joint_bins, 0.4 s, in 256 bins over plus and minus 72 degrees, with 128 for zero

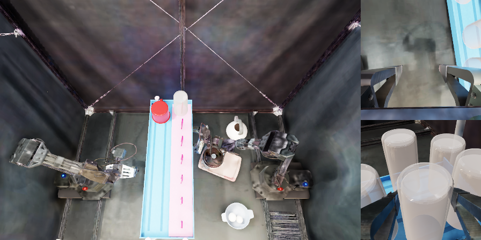R joints -30 15 44 -15 -48 8, 214 -16 139, 32 92 -21, 95 -32 1, 56. L joints -13 -31 66 36 50 -117, 44 273 83, 36 -28 -89, -17 -96 23, 62. Camera -208 -7 1213, 43 2 -90, 1 -100 -1

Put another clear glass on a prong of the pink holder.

128 116 128 124 141 133 166 128 128 128 128 128 128 253
